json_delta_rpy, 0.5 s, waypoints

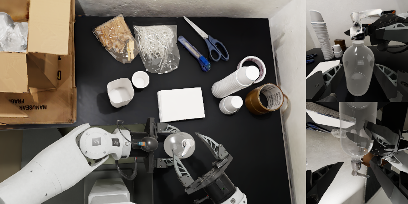R 156 -202 151, 83 55 -5, -55 83 -2, 81. L 154 -207 76, -6 -97 -24, -100 6 0, 68. Camera 145 -2 921, 16 -15 -98, -5 -99 14

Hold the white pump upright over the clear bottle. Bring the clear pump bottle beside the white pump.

{"right": {"position": {"x": -41.2, "y": -11.4, "z": 40.2}, "rotation": {"roll": 13.1, "pitch": 8.6, "yaw": -2.9}}, "left": {"position": {"x": -1.0, "y": 1.1, "z": -1.7}, "rotation": {"roll": 0.2, "pitch": 0.1, "yaw": -0.2}, "grip": 0.35}}
